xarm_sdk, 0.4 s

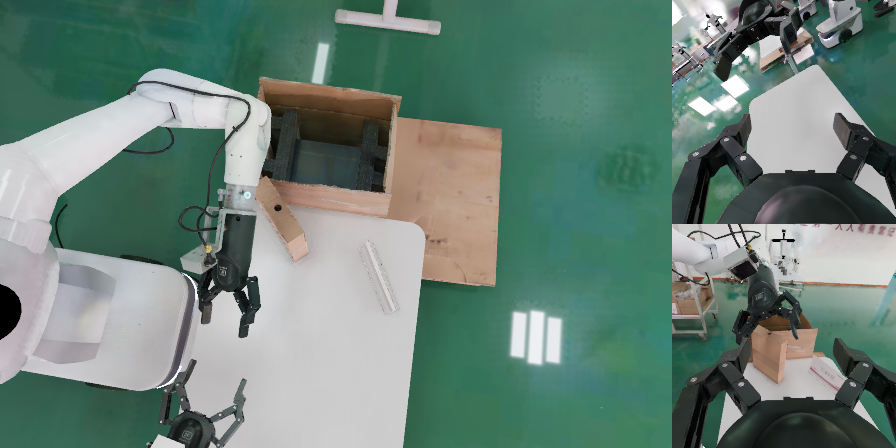R 374 -37 475, 16 98 -12, 99 -15 8, 95. L 353 25 418, 3 -95 -30, -88 11 -47, 95. Camera 570 30 1416, -4 24 -97, 98 18 0
right.set_servo_cartesian([373.9, -37.4, 475.2, 148.5, -81.7, 112.5])
right.set_gripper_position(850)
left.set_servo_cartesian([352.5, 25.2, 418.1, -122.5, -56.4, -150.0])
left.set_gripper_position(850)

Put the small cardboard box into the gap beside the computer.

left.set_servo_cartesian([336.1, 32.9, 371.8, -127.3, -30.1, -163.8])
